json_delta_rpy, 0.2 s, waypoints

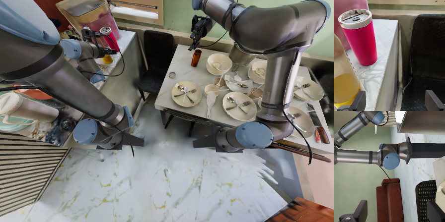R 531 -124 274, -77 62 -18, 14 -12 -98, 79. L 574 433 198, 82 -2 -57, -6 -100 -5, 79. Camera -70 3 648, 38 2 -92, 2 -100 -1

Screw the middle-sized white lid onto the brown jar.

{"right": {"position": {"x": 0.1, "y": -0.1, "z": -0.1}, "rotation": {"roll": 0.1, "pitch": 0.1, "yaw": 0.0}}, "left": {"position": {"x": -1.3, "y": -15.9, "z": -1.2}, "rotation": {"roll": 1.0, "pitch": 1.4, "yaw": -1.0}, "grip": 0.91}}
